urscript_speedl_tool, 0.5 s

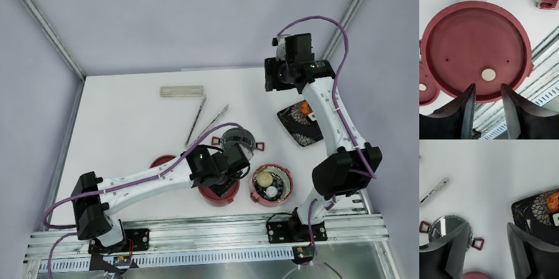R 216 624 548, -12 72 68, 99 1 17, 51. L 22 737 227, 26 93 25, 69 0 -72, 34. Camera 876, -1 88 47, 100 1 0

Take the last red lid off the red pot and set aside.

speedl(in_tool([0.000, 0.000, 0.000, 0.00, 0.00, 0.00]), a=5) # right
rq_move(109) # right
speedl(in_tool([-0.006, 0.003, 0.028, -0.01, 0.04, 0.00]), a=5) # left
rq_move(160) # left
